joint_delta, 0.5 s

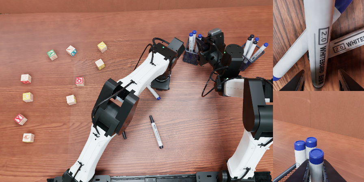R joints -2 118 52 50 -25 -7, 519 -208 116, 89 37 -25, 39 -92 0, 14. L joints -38 142 119 -66 1 -115, 378 -50 25, 0 -3 -100, 97 -22 1, 37. Camera 29 32 896, 35 2 -94, -3 -100 -3

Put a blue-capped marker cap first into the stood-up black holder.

R500501500500499503522 L500502496498498500491
